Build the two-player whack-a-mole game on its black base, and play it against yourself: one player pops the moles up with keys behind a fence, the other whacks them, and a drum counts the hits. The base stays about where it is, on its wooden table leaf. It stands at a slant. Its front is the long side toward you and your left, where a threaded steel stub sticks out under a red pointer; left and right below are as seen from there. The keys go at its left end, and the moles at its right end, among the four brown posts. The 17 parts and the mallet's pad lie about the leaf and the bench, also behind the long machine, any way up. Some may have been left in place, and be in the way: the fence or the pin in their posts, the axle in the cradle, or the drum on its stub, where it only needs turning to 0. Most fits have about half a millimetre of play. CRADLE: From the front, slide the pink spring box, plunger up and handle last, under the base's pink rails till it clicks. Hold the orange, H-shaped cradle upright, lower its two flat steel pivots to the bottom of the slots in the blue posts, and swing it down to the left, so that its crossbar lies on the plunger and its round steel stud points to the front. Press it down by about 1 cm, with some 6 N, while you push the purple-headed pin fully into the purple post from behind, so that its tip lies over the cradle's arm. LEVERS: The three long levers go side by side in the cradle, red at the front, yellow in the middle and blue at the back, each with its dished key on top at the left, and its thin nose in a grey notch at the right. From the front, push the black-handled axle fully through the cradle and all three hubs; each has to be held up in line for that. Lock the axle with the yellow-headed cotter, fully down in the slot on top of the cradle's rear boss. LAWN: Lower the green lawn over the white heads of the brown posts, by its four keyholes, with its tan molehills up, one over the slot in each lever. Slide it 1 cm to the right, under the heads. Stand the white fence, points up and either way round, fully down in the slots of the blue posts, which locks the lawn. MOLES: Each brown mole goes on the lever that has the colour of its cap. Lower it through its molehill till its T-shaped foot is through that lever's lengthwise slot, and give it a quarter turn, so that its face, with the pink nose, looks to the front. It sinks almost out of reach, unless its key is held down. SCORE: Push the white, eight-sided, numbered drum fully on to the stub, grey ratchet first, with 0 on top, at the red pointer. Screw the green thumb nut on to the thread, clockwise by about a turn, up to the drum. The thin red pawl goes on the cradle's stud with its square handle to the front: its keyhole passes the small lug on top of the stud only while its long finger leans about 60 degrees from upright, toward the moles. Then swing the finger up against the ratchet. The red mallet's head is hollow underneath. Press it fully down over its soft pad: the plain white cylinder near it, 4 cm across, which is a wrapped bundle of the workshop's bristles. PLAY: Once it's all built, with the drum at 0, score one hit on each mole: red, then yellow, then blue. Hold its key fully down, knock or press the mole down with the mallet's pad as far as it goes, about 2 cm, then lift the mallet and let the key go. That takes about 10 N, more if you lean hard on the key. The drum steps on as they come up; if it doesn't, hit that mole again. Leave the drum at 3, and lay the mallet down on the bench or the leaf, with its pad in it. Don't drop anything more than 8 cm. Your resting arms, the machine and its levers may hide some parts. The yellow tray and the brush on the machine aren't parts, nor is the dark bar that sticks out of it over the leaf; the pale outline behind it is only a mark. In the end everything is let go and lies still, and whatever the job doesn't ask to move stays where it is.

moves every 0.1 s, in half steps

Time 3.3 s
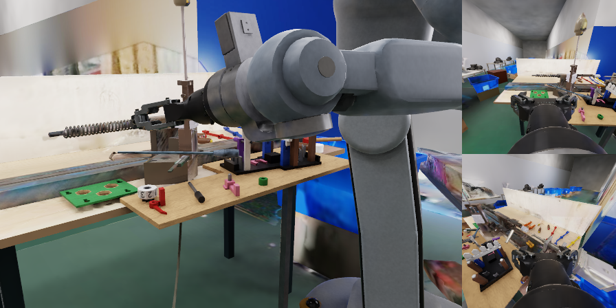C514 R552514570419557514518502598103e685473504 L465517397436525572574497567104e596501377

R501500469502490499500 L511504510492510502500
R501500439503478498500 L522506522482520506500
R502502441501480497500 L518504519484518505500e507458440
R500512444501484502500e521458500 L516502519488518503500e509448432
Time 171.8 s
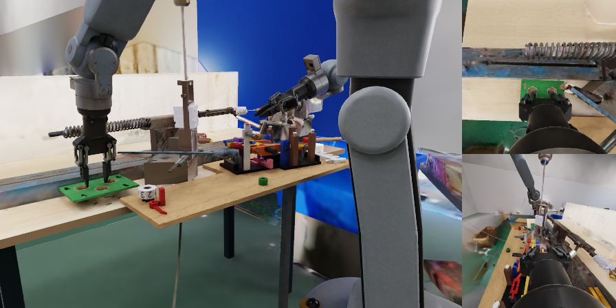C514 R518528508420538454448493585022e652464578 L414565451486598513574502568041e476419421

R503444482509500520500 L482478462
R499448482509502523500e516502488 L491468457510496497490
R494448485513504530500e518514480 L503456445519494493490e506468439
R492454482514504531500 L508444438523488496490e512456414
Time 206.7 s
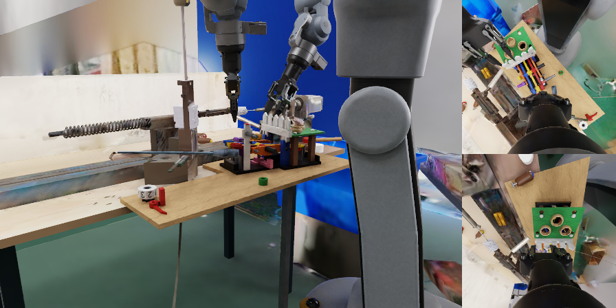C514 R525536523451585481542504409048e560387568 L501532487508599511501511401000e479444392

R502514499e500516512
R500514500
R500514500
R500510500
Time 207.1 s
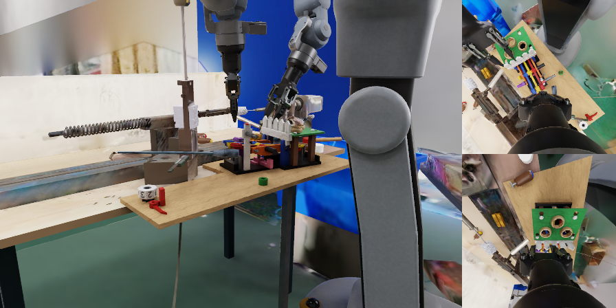C514 R525539523451585481542504409048e559390570 L501532487508599511501511401000e479444392

R502504499
hold
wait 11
R500504500499500498514
R500504500499500498507
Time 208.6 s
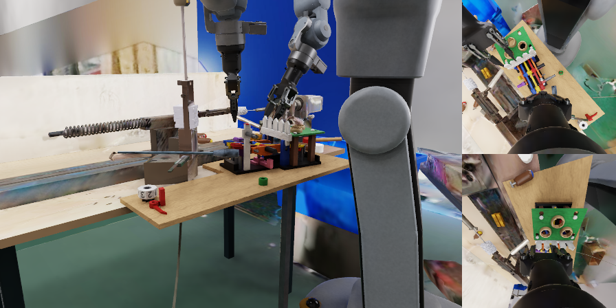C514 R525539523451585481542504409051e559390570 L501532487508599511501511401000e479444392

R500502500500500500505
hold
R503502498
R505502497
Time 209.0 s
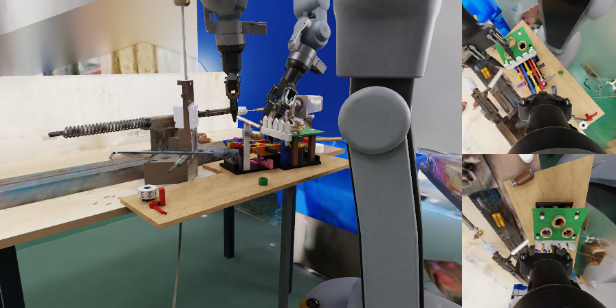C514 R525539523451585481542504409054e560390570 L501532487508599511501511401000e479444392

R503500498
R503500498
R518476503
R532450511
R524438530506488499500
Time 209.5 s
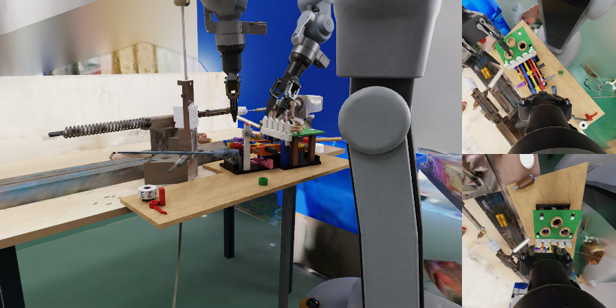C514 R528533525452585481544505410054e565383569 L501532487508599511501511401000e479444392

R510438545514476501500
R494444561521470504500
R495452563521468504500
R490458566524470505500e543446466
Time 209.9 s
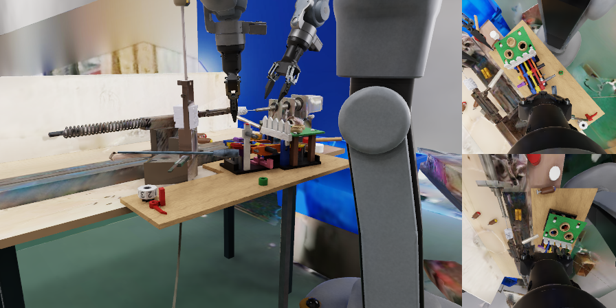C514 R527521535454587481562517424054e575368561 L501532487508599511501511401000e479444392

R486462568525472506500e539458472
R484468560524472509491
R483472563524472509491
R481474559524472509493
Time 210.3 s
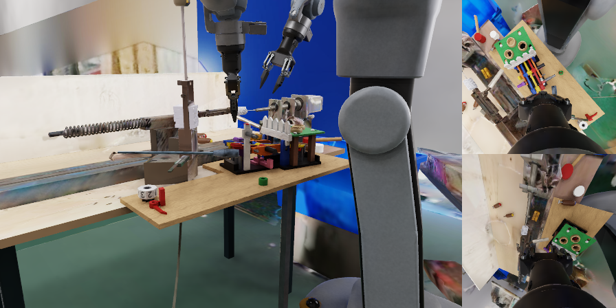C514 R523514547452587486575532443047e580361556 L501532487508599511501511401000e479444392

R480476560525474511500e521486492
R479480559526474513500e522492501
R476482558526476513500
R474484559525476511500
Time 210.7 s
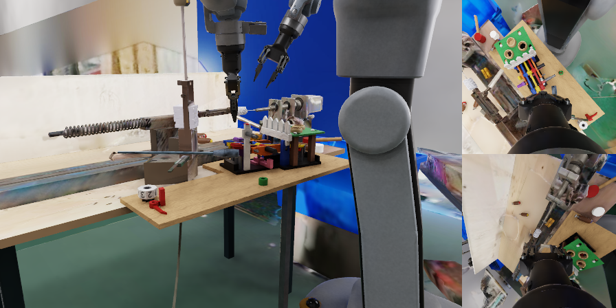C514 R517509557447584491581548466045e582360555 L501532487508599511501511401000e479444392

R472486560526474513500
R469490562524476514500e504510519
R469498562526476513500e502516524
R464502565524478514500
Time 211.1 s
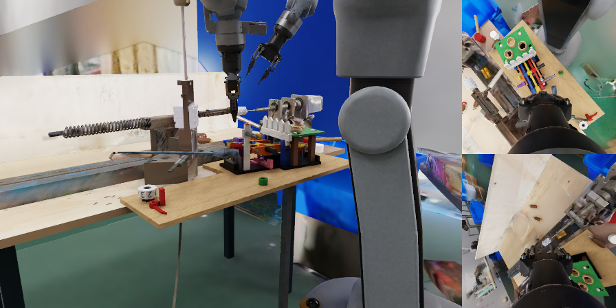C514 R510506568440580495580560492045e582361557 L501532487508599511501511401000e479444392

R464506565523478512500
R478506545514486508500
R477512544513488506500
R468518553517482509500
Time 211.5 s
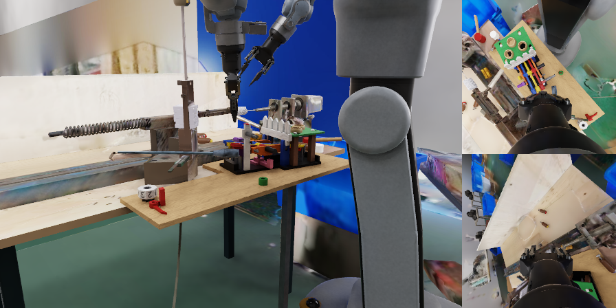C514 R503507576435576496575565510045e578366561 L501532487508599511501511401000e479444392

R470516552517486509500
R470520552514486508500
R465528551516482507500e440540505
R464530558517484509500e429546497
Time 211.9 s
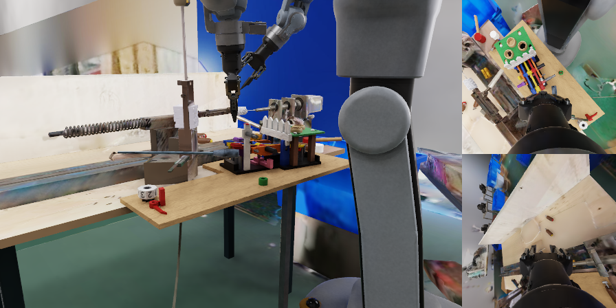C514 R496511586430571496568569526045e570373564 L501532487508599511501511401000e479444392

R467536554517482506500
R469542558516484504500
R463542556516484507500e436564501
R476526535510490506500e440546484
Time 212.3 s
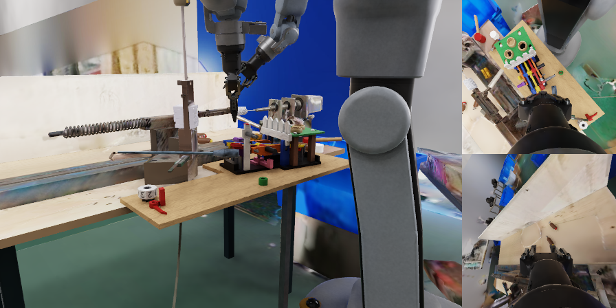C514 R489518595427568496561568540045e559385565 L501532487508599511501511401000e479444392

R482534533513488502500
R475542540515484505500
R470552548517482506500e446580499
R481532532511490503500e449556481
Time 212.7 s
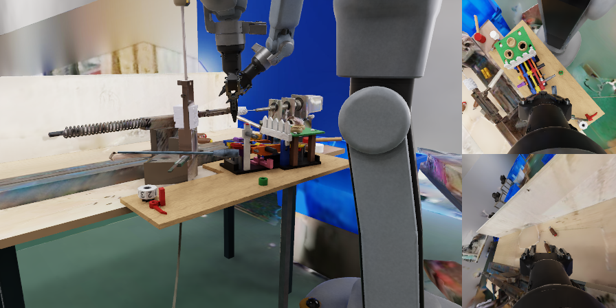C514 R485525601425566494554566552045e550397565 L501532487508599511501511401000e479444392

R483536526513486502500
R478546534516482504500
R478558538518482503500e462586494
R477558536518482503500e460590486
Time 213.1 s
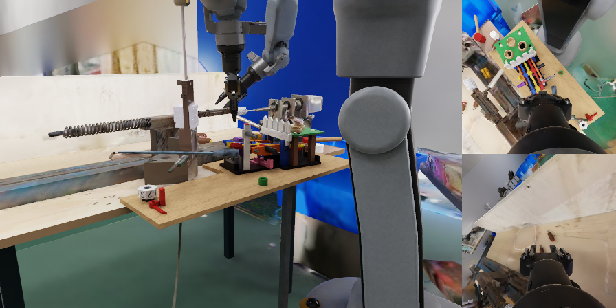C514 R480534607423564493545561565045e544410564 L501532487508599511501511401000e479444392

R476564530522480501500
R480558530520482502500
R483554522517484502500
R486548520515486503500e484578484
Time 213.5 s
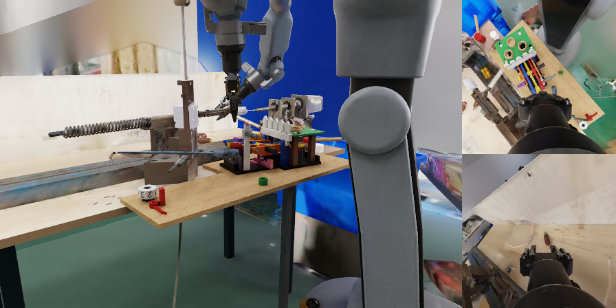C514 R476545611423563492536553577045e540425564 L501532487508599511501511401000e479444392

R491544517513488502500e483572480
R492540507512488500500
R492524507507492500500
R494518506506494499500
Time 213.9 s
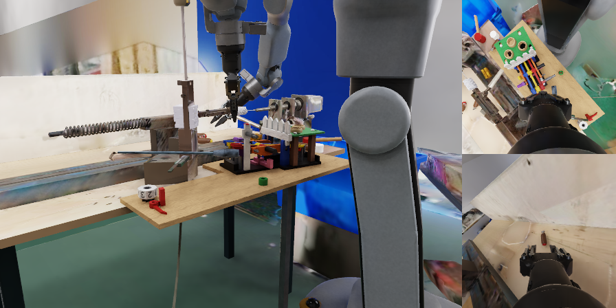C514 R475552612423563491530548582045e539436562 L501532487508599511501511401000e479444392

R497518506506496499500
R499518505504496500500
R499518503504496500500e498528492
R499514505e497526490
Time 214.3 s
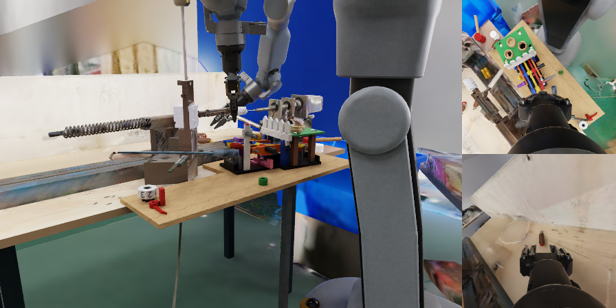C514 R474554614423563491528546584045e539439562 L501532487508599511501511401000e479444392

R500516500504496500500
R496514500504496500500
R497510499
R500504500
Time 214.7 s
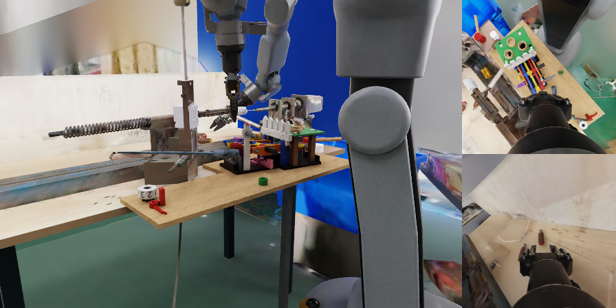C514 R474557613423564491527544586045e539443561 L501532487508599511501511401000e479444392

hold
hold
R487510498
R476518495
R480514493
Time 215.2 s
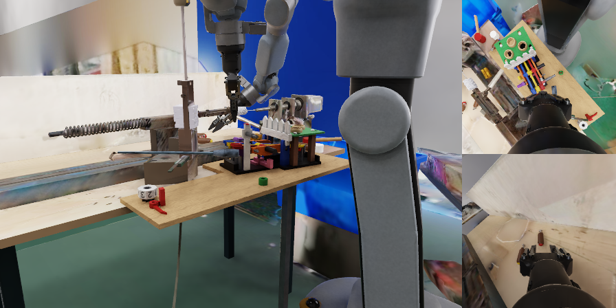C514 R472559613424564492527543586045e539445561 L501532487508599511501511401000e479444392

R479512492
R481514495
R479514492
R485510495
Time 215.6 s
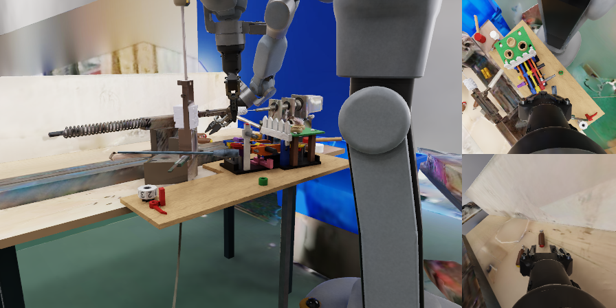C514 R469561613424564492527543586045e540447560 L501532487508599511501511401000e479444392

R488508495
R489510497
R488510495
R487510498
